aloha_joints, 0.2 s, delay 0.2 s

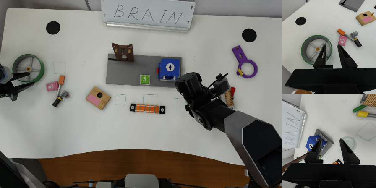R joints 32 117 -58 -3 -26 90, 386 -172 86, 57 -12 -81, -76 -45 -47, 59. L joints 35 136 -79 28 -59 90, 390 436 58, 46 -68 -57, -82 -57 1, 39. Camera 195 14 951, 17 1 -99, 3 -100 0
[0.617, 2.379, -1.374, 0.485, -1.027, 1.573, 0.40, 0.561, 2.035, -1.011, -0.044, -0.460, 1.570, 0.60]

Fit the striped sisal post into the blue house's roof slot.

[0.617, 2.379, -1.374, 0.486, -1.027, 1.573, 0.39, 0.532, 2.014, -0.977, -0.046, -0.431, 1.688, 0.61]
